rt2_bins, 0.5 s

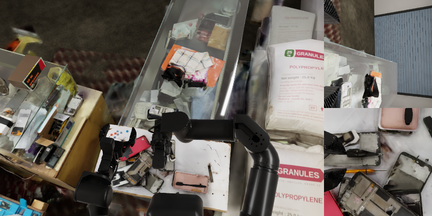R 375 39 43, -1 0 -100, 9 100 0, 25. L 478 219 139, 96 -16 -25, -17 -98 -2, 105. Camera 11 25 1134, 48 1 -87, -1 -100 -2

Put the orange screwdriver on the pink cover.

0 142 136 126 129 127 133 207 128 128 128 128 128 128 0
